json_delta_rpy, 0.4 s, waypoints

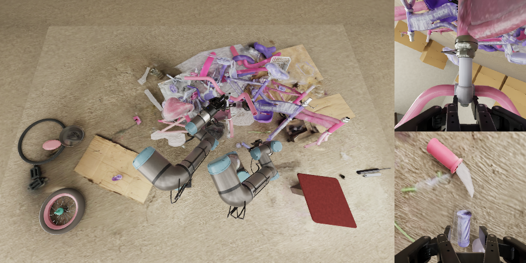R 251 -374 66, 13 15 -98, -77 64 0, 54. L 522 -94 446, 68 -73 -1, 65 61 -44, 27. Camera 94 113 1248, 25 -3 -97, -3 -100 2

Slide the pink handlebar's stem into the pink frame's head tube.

{"right": {"position": {"x": 0.0, "y": 0.1, "z": -0.2}, "rotation": {"roll": 0.1, "pitch": 0.0, "yaw": -0.1}, "grip": 0.62}, "left": {"position": {"x": -6.5, "y": -7.0, "z": -19.9}, "grip": 0.00}}
